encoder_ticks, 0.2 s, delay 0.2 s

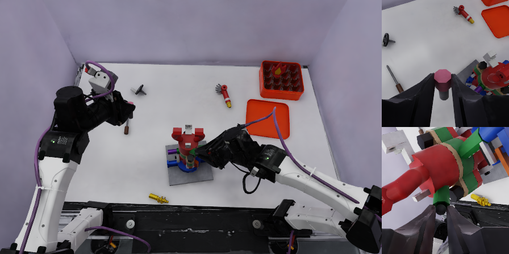R joints 51 63 48 -25 3 95, 194 -22 200, 53 55 -64, -46 -46 -76, 13. L joints -6 55 65 -31 27 -1, 284 196 336, 78 -54 -31, -52 -84 16, 20. Camera -166 15 965, 51 0 -86, 0 -100 0
2624,2769,2590,1765,2086,3125,13,1977,2672,2793,1698,2354,2039,20

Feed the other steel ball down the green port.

2620,2772,2593,1761,2083,3118,28,1977,2672,2793,1698,2354,2039,0
